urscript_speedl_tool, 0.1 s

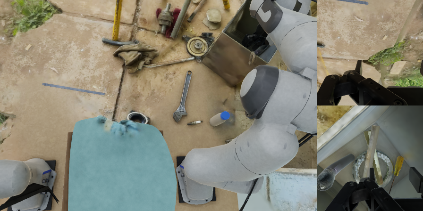R 502 818 512, -8 99 -14, -96 -11 -24, 57. L -500 641 305, -2 88 48, -100 -1 -2, 88. Camera 1029, 10 96 27, 99 -11 0

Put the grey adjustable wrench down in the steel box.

speedl(in_tool([0.007, 0.104, -0.212, 0.00, 0.11, 0.23]), a=5) # right
rq_move(91) # right
speedl(in_tool([0.000, 0.000, 0.000, 0.00, 0.00, 0.00]), a=5) # left
rq_move(0) # left
